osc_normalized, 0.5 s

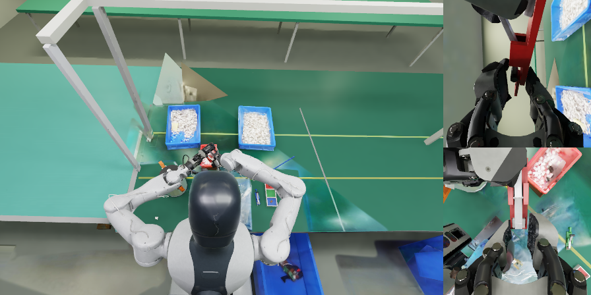R 490 9 331, 40 42 -82, 71 -70 -1, 22. L 545 68 333, 72 -70 1, 5 3 -100, 19. Camera -108 -20 1408, 55 -1 -84, 2 -100 2

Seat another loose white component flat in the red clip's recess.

[0.003, 0.005, -0.025, 0.003, 0.009, -0.011, 1.00, 0.000, 0.000, 0.000, 0.000, 0.000, 0.000, 0.90]
